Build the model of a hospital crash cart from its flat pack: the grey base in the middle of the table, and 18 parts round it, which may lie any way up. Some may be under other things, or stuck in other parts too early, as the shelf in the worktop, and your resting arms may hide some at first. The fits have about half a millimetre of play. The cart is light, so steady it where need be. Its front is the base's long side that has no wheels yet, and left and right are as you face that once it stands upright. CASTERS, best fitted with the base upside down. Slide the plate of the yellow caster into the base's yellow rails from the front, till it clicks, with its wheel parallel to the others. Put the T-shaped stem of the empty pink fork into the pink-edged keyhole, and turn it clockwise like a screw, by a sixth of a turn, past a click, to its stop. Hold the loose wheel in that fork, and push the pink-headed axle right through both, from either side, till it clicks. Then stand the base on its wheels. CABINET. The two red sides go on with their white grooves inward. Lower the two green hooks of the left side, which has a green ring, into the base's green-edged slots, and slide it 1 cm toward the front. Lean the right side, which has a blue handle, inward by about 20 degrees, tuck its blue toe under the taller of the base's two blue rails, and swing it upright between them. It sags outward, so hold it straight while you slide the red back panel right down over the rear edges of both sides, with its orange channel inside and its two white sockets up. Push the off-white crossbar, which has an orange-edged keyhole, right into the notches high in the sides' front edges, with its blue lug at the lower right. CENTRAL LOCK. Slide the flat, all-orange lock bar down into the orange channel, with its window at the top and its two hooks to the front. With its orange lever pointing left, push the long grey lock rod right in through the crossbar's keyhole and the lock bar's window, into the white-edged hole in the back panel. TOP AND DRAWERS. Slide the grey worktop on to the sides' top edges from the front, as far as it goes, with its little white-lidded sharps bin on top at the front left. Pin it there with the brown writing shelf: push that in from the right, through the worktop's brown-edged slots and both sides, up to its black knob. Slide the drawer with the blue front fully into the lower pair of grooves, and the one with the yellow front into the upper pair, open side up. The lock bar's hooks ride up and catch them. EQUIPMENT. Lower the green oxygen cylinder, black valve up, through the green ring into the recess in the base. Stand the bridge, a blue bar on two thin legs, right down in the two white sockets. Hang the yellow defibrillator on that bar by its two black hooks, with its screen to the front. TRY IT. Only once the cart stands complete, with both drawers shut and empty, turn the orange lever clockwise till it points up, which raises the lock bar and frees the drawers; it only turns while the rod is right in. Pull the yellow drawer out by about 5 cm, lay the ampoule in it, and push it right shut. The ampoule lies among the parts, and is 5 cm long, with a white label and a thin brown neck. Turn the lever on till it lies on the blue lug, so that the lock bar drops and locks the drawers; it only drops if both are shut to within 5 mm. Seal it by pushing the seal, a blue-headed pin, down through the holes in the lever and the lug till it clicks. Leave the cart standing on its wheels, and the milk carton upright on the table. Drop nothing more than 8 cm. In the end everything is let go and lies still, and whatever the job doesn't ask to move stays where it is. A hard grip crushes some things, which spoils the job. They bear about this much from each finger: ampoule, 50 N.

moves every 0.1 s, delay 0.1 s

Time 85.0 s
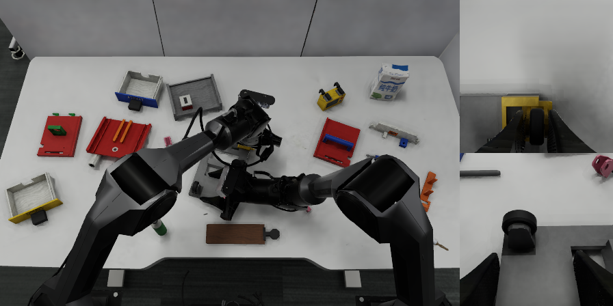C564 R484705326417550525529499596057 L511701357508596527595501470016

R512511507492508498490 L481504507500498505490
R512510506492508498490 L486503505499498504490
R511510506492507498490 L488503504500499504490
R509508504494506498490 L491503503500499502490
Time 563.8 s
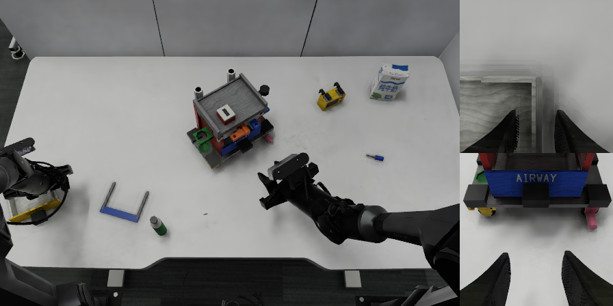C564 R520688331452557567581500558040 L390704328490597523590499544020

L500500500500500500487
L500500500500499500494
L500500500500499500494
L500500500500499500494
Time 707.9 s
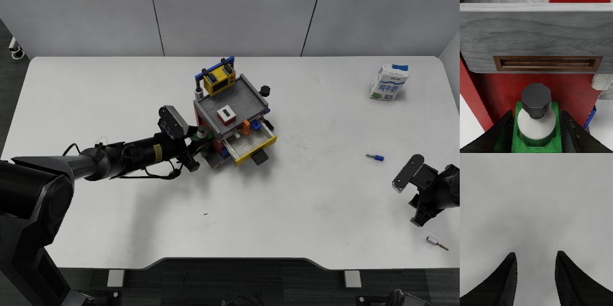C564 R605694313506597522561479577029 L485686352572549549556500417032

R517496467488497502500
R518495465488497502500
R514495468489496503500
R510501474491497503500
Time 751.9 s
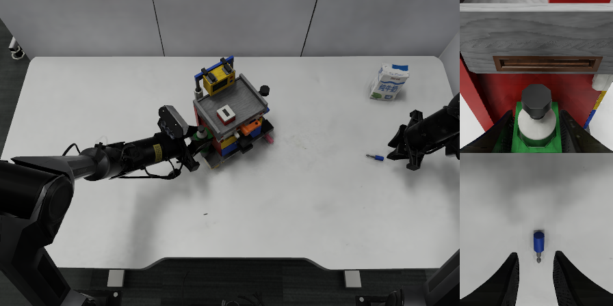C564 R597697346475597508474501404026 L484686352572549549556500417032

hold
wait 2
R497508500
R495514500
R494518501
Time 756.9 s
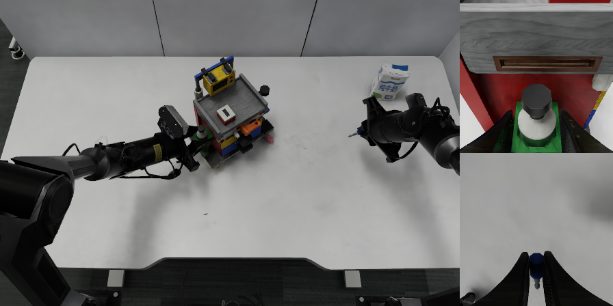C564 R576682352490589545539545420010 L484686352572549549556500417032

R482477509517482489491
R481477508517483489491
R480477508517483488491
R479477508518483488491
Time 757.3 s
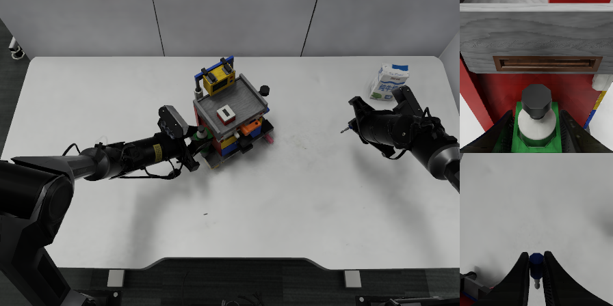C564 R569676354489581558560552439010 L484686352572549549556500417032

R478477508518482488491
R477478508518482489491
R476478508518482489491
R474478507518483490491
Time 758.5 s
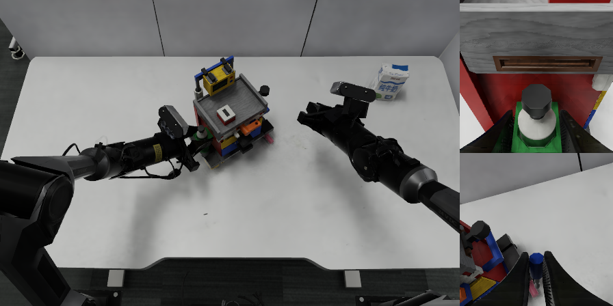C564 R542664358471552580592537509010 L484686352572549549556500417032

R463488500518483489491
R463487498518484490491
R462487496518484490491
R463487494518484491491
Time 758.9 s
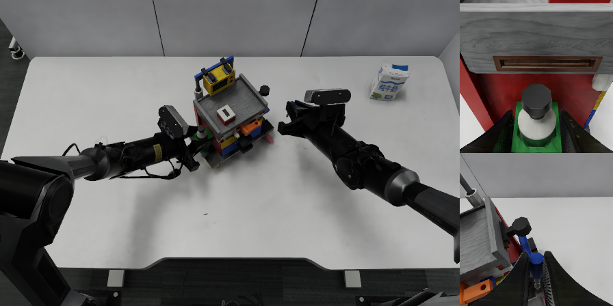C564 R530661357461542582592523532010 L484686352572549549556500417032

R465487493517486493491
R476490496513490495491
R479492496511491496491
R481493495511492497491
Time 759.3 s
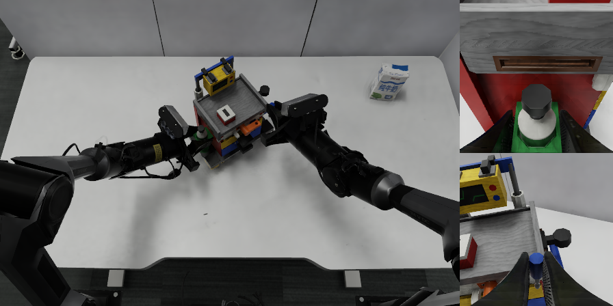C564 R520659355452533581587510547010 L484686352572549549556500417032

R482494495510493497491
R486498496508494498491
R491502499506496499491
R495505500504498500491
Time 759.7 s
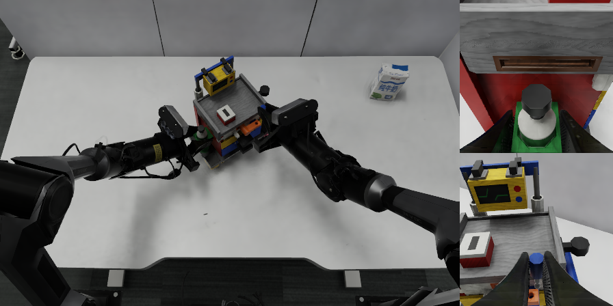C564 R515659353448529580584504554010 L484686352572549549556500417032

R495505500503498500491
R495504500503498500491
R496503500503499500491
R496502500503499500491
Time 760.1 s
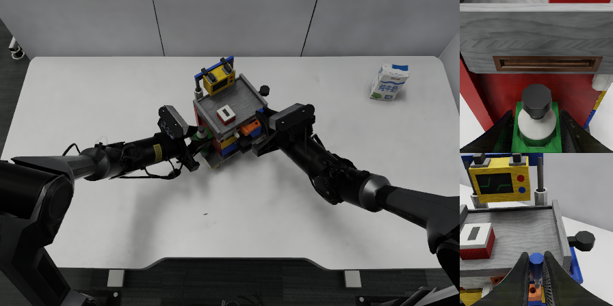C564 R515662353447528580584503555010 L484686352572549549556500417032

R497500501503499500491
R498498502
R498496502
R499496502
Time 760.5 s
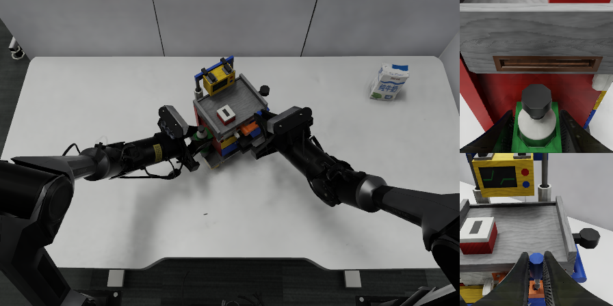C564 R514664353446528580583501556010 L484686352572549549556500417032

R499496502
R499496502
R499496502
R499497501
R500498501
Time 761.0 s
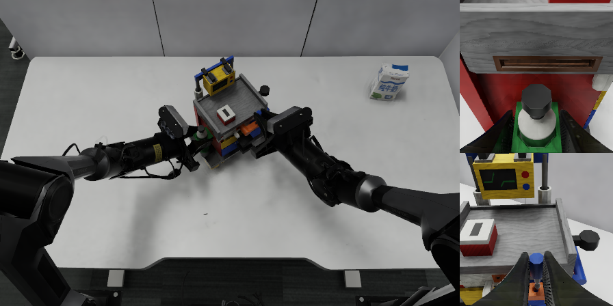C564 R514663353446527580583501556010 L484686352572549549556500417032

R500498501
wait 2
R499500501
R499501501
hold
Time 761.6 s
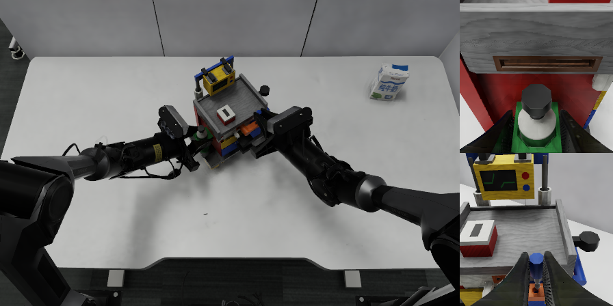C564 R514663353446527580583501556010 L484686352572549549556500417032

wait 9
R500501500
R500502500
R500503500
R500503500
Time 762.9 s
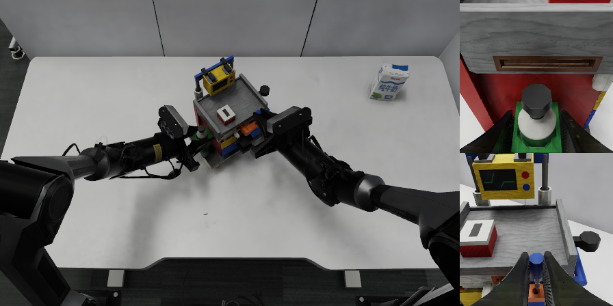C564 R513664353446526580583501556010 L484686352572549549556500417032

R500503500
R500502500
R501502500
R502502500
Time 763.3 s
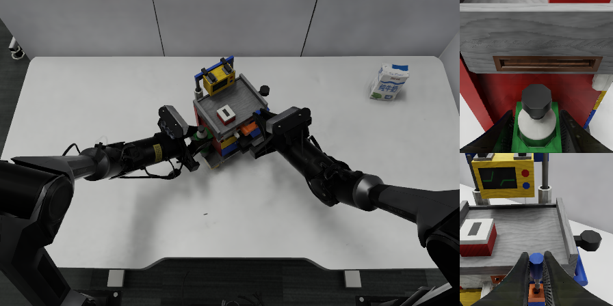C564 R513664353446526580583501556010 L484686352572549549556500417032

R501502499
R500502497
R499503498
R500503500
R500504499
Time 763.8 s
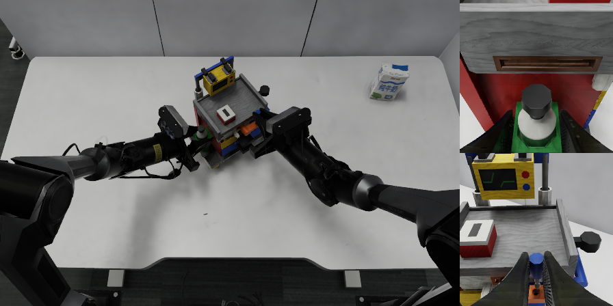C564 R513664354446526580583501556010 L484686352572549549556500417032

R501504499
R501504499
R501505499
R501505499
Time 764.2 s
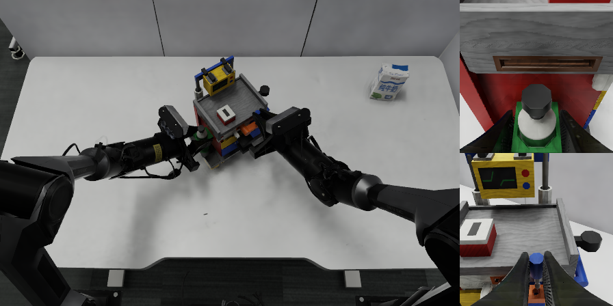C564 R513664354446525580583501556010 L484686352572549549556500417032

R502505499
R502505498
R502505498
R501505498
R501505498
R501504498
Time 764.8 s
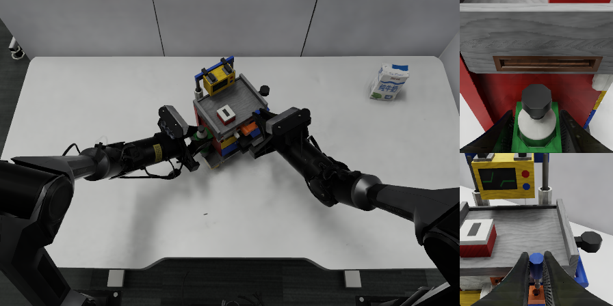C564 R513664354446525580583501556010 L484686352572549549556500417032

R501504498
R500504499
R500504499
R500503499
R500503499
R500503499
R501503499
R501503499
R501503499
R500503499
R500502499
R500502499
R501502500
R501502500
R501502500
R500502499
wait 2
R501499500
R501497499499500499491
R501494499
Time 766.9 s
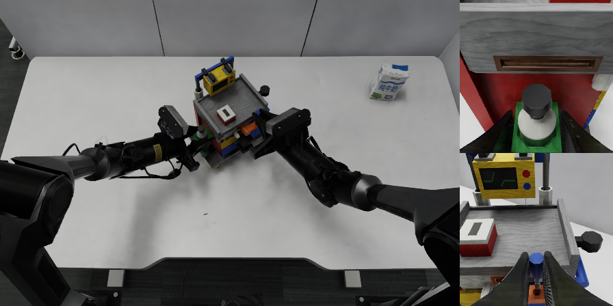C564 R513664353446525580583500556010 L484686352572549549556500417032

R500491499
R498484502504500502491
R498484503504500503491
R498484503504500503491
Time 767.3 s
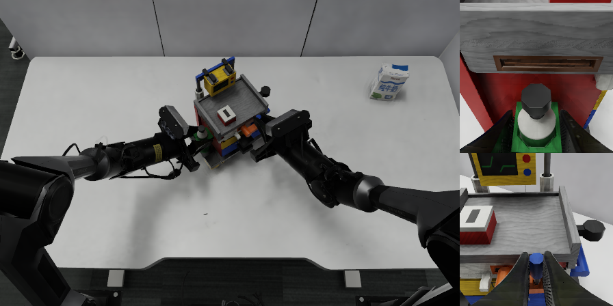C564 R514667352446530579583500556010 L485685352572549549556501417032

R498484503504500503491
R498484503504500503491
R498485503504500503491
R498486503504500502491
R498487503504500502491
R498488503504500502491
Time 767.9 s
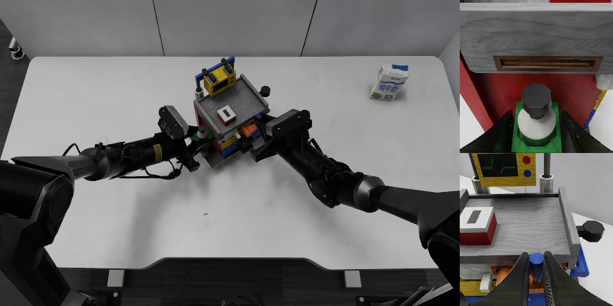C564 R514666352446530579583500556010 L485685352572549549556501417032

R499490503503500502491
R499491503503500502491
R499493502502500502491
R499495502
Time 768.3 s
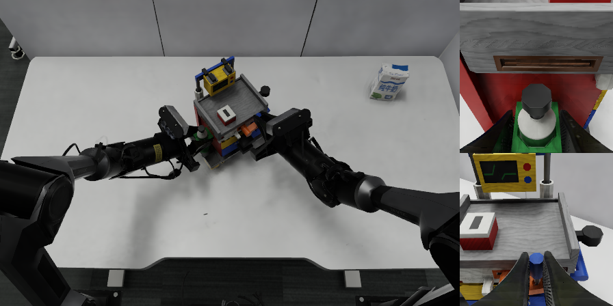C564 R514665352446528579583500556010 L485686352572549549556500417032

R499496502
R499496502
R499497501
R500498501
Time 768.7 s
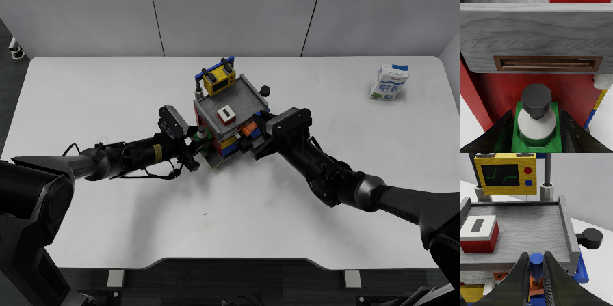C564 R513664353446528579583500556010 L485686352572549549556500417032

hold
hold
hold
R501498502501501501491
R502497502
R501497502
R501497502
R501497502
R501497502
R501497502
R501497502
R501498502
R501498502
R501498502
R501498501
R501498501
R501498501
R501498501
hold
hold
R501499501
R501500502
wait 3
R501501501
R501502501
R501503501
R502503501
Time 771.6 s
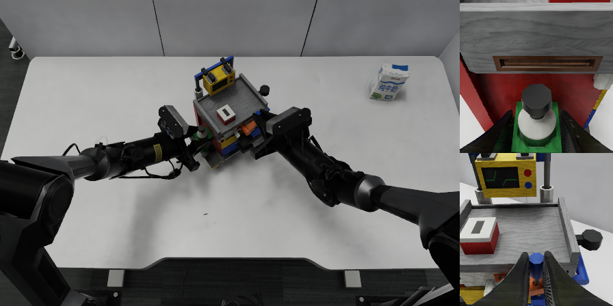C564 R513664353446527579583501556010 L485685352572549549557500418032

R503504500
R502504499
R500504498
R500504498
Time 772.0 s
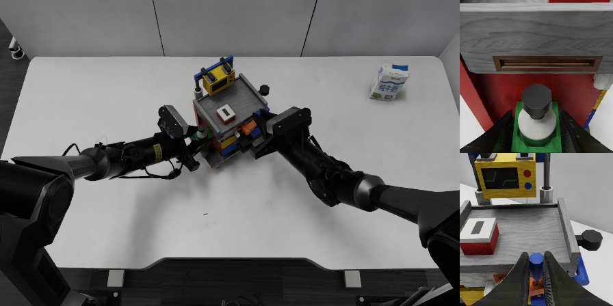C564 R513664353445526580583501556010 L484685352572549549557500418032

R499504499
R500505500
R501505501
R502505500
R503505500
R502506499
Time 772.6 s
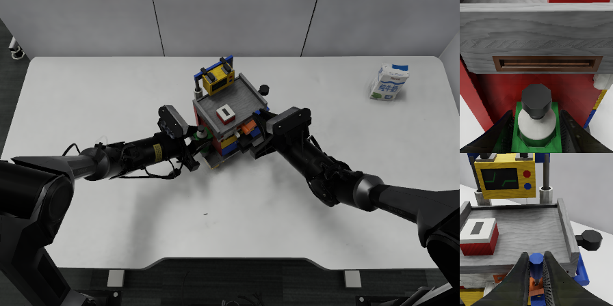C564 R513664353445525580583501556010 L484685352572549549557500418032

R501507499
R501507499
R501508499
R501508498
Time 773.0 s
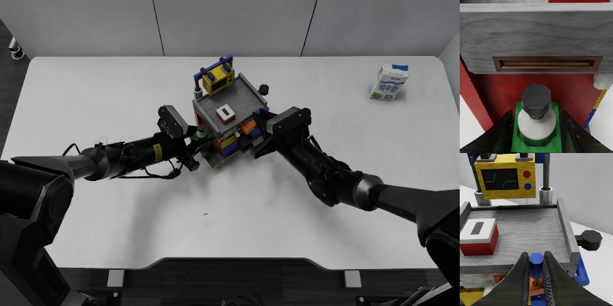C564 R513664353445525580583501556010 L484685352572549550557500418032

R501508498
R501508498
R501508498
R501508498
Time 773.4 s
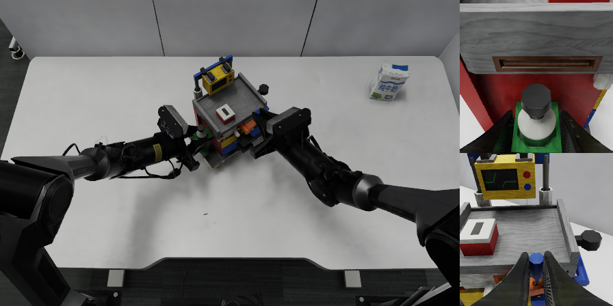C564 R513664353445524580583501556010 L484685352572549550557500418032

R501508498
R501507498
R501507498498500497491
R501508498498500497491
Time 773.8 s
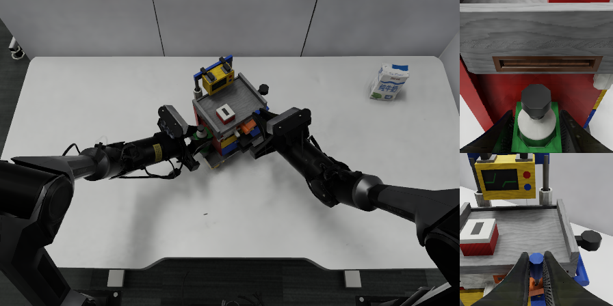C564 R513664353445524580583501556010 L484685352572549550557500418032

R501507498
R501507498
R501506499
R501505499
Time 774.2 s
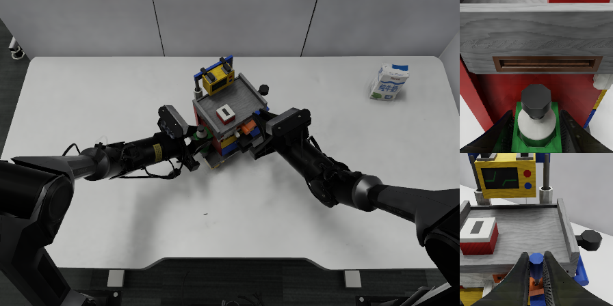C564 R513664353445525580583500556010 L484685352572549550557500418032

R500504499
R500504499
R500503499
R500502499
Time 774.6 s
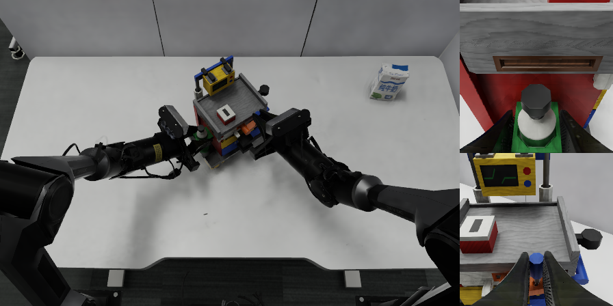C564 R513665353446526580583500556010 L484685352572549549557501418032

R500502499
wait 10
R500502501
R501503501
R501503501
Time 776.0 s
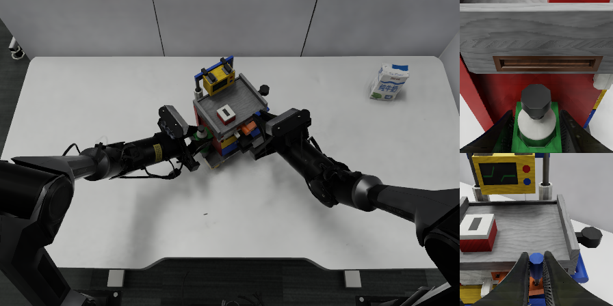C564 R513665353446526580583500556010 L484685352572549549557501418032

R501503501
R501503501
R501503501
R501503501
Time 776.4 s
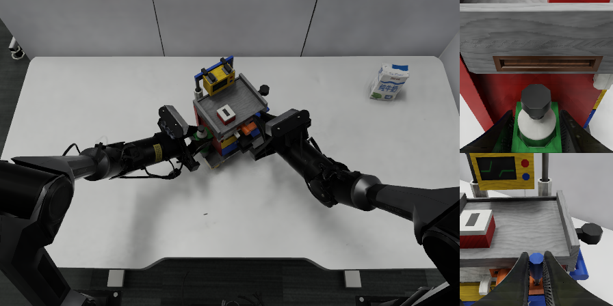C564 R513666353446527580583500556010 L484685352572549549557501418032

R501503501
R501503501
R501502501
R501502500
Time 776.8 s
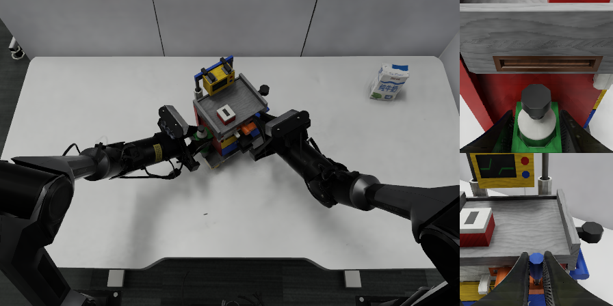C564 R513667353446527580583500556010 L484685352572549549557500418032

R501501500
hold
hold
hold
hold
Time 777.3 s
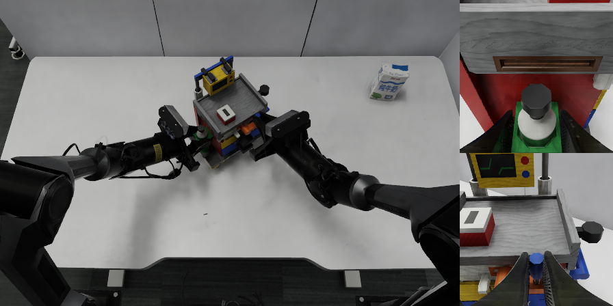C564 R513667353446526580583500556010 L484686352572549549557500418032

hold
hold
R501503500499499499491
R500505499
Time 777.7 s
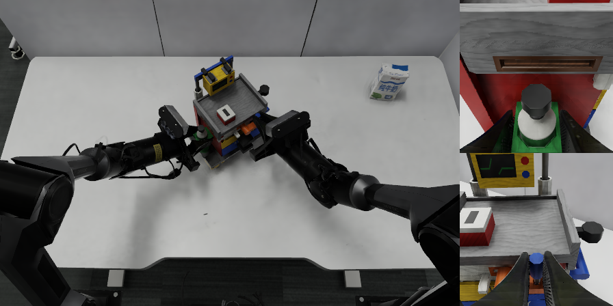C564 R513667353446526580583500556010 L484686352572549549557500418032

R500507499
R500508499
R500509499
R501511499497500498491
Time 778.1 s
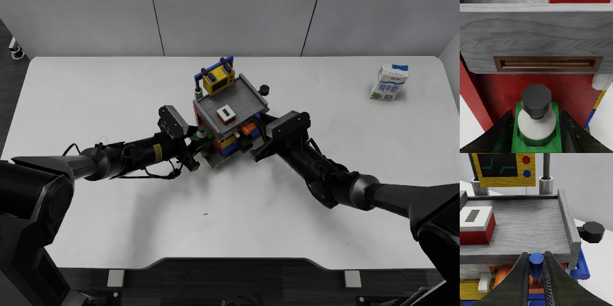C564 R513667353445525580582500557010 L484686352572549549557500418032

R501512499497500498491
R501514499496500497491
R501516498496500497491
R501517498496500497491
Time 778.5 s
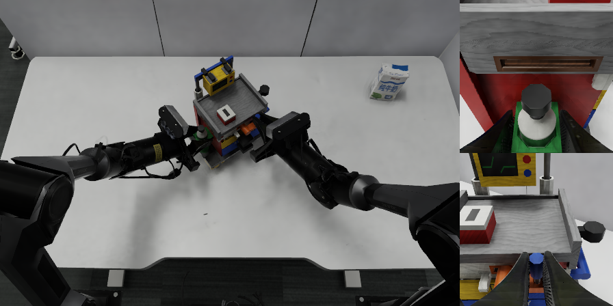C564 R513668353445525579582500557010 L484686352572549549557500418032

R501514498496500497491
R502512498496500498491
R502513497496500497491
R502515497496500497491
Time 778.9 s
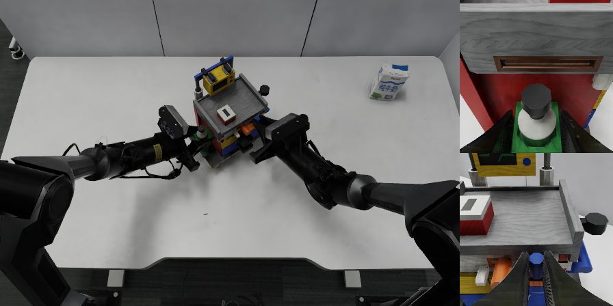C564 R513670353445527579582500557010 L484686352572549549557500418032

R502511498497500498491
R501508498498500498491
R501508498
R501505499499500499491
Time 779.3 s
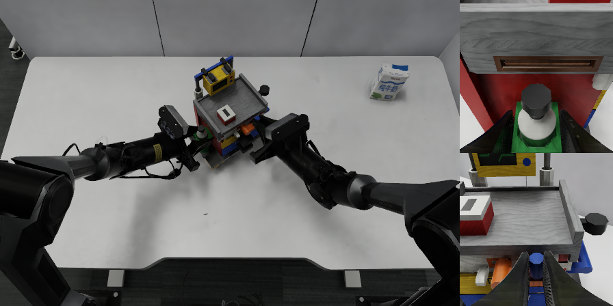C564 R513670353445527579582500557010 L484686352572549549557500418032

R500502500
hold
R500502499
R500502499
R500502499
R500503500
R500503499
R500502499
R500502499
R500503500
R500502500
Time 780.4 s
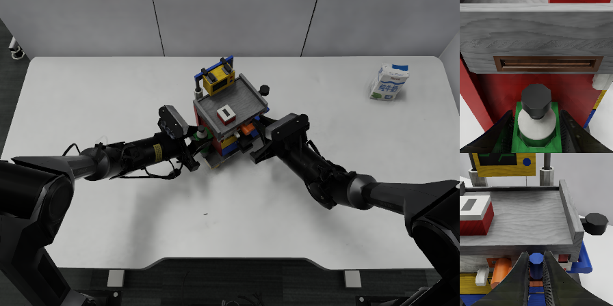C564 R513670353445527579582500557010 L484686352572549549557500418032

R500502499
R500502499
R500502500
hold
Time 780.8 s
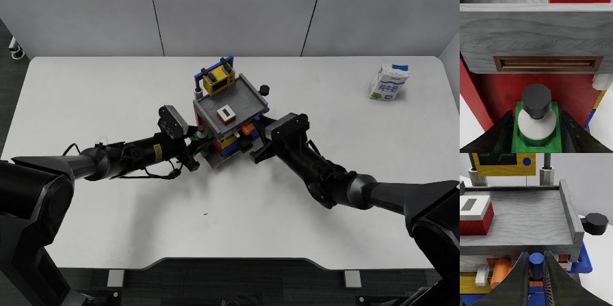C564 R513670353445527579582500557010 L484686352572549549557500418032

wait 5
R500501499500500500514 L500500500500500500519
R500501499500500500512 L500500500500500500519
R500501500500500500509 L500500500500500500517
R498496500
R498494500503500502500
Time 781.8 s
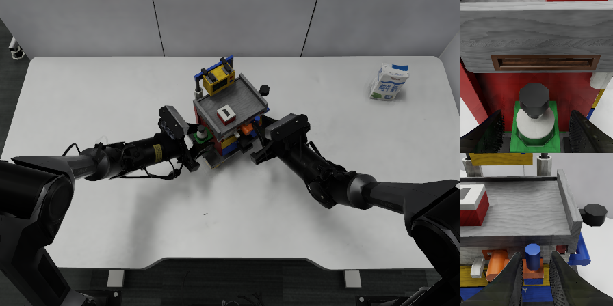C564 R514672353446530579582500557020 L485686352572549549556501417050

R498494500503500502500
R498494500502499502500
R501493494 L493496497
R505493490 L487492493
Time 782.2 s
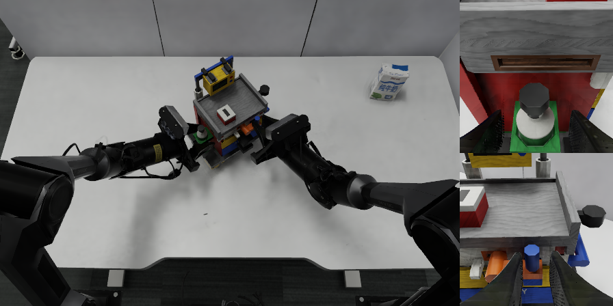C564 R514672353446529579583499556020 L484686352572550549556500417050

R511490488501501501500 L481488489500498500500
R516486489 L480485489
R524481498502505501500 L477485490501494500500
R530479506502508502500 L475486491501491501500
